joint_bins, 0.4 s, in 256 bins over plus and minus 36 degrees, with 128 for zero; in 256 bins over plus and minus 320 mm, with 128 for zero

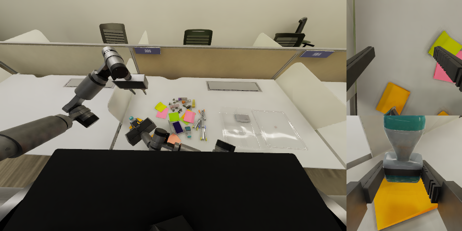R joints 134 -122 -157 -56 -9 47 39, 455 269 68, 67 61 -43, 70 -72 7, 37. L joints -143 -84 142 -96 -32 111 -58, 616 231 171, 33 0 -94, 0 -100 0, 68. Torso joints 648. Base. Head 0 58. Camera 145 0 637, 54 1 -84, 2 -100 0

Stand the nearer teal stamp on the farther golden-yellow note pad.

127 125 127 133 125 126 130 72 128 128 128 128 128 128 128 189 128 128 128 128 128 128
